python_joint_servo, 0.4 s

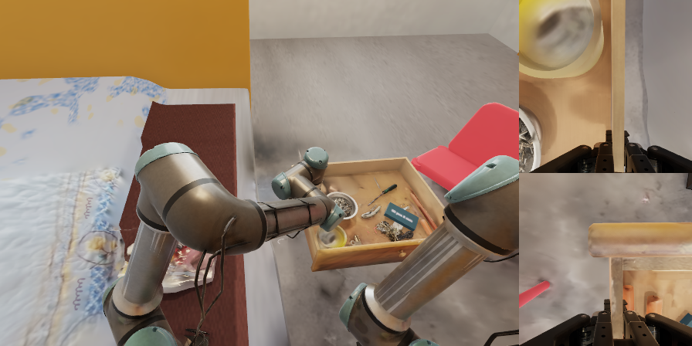R joints 40 -67 109 -133 -90 -58, 461 -644 435, 0 0 -100, -16 99 0, 11. L joints 40 -59 96 -128 -90 -58, 511 -94 439, 1 0 -100, -15 99 0, 12. Camera -52 65 1327, 65 2 -76, 4 -100 1
right.servo_j([0.705, -1.161, 1.908, -2.319, -1.579, -1.018])
right.gripper.move(0.011)
left.servo_j([0.701, -1.026, 1.674, -2.226, -1.566, -1.018])
left.gripper.move(0.012)

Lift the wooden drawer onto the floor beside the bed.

right.servo_j([0.624, -0.866, 1.960, -2.666, -1.578, -1.107])
right.gripper.move(0.000)
left.servo_j([0.626, -0.773, 1.725, -2.516, -1.572, -1.100])
left.gripper.move(0.000)
